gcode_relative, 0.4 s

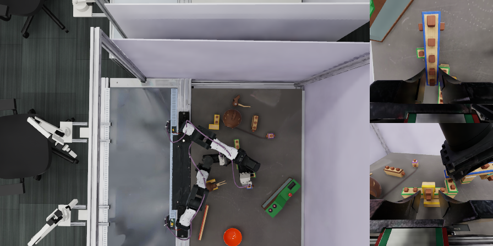R 314 128 71, 99 12 -1, 12 -99 2, 50. L 390 46 88, 26 -61 -74, -96 -17 -20, 31. Camera 56 289 2009, -3 2 -100, 100 1 -3

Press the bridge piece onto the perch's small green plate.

T1 G91 G1 X5.9 Y1.1 Z-5.9 A0.2 B-0.1 C-0.5 S49.6
T2 G91 G1 X0.0 Y0.0 Z0.0 A0.0 B0.0 C0.0 S0.0
